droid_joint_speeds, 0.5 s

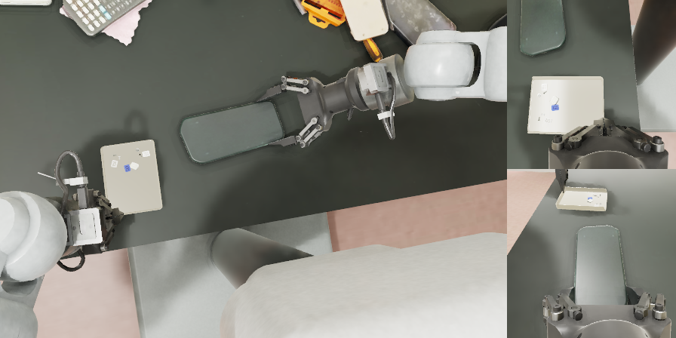R joints 7 38 -95 103 39 2 -20, 272 -23 11, -9 70 -71, 99 13 0, 79. L joints 106 -41 -36 -124 28 13 64, 151 248 21, 1 -35 -94, -100 1 -2, 2. Camera 172 188 859, 2 -20 -98, -15 -97 20

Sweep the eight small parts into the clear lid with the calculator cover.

[0.00, 0.00, 0.00, 0.00, 0.00, 0.00, 0.00, 0.58, 0.02, 0.00, -0.01, 0.00, -0.01, -0.02, -0.02, 1.00]
